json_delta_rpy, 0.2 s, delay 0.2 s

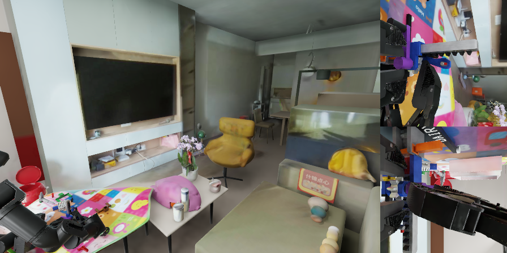R 367 -58 118, 13 99 1, 1 -1 100, 37. L 318 -61 123, 94 20 -28, 20 -98 -1, 20. Camera -243 -1218 1021, 89 39 -24, 41 -91 0

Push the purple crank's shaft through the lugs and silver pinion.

{"right": {"grip": 0.00}, "left": {"position": {"x": 2.5, "y": 0.5, "z": 0.0}, "grip": 0.00}}
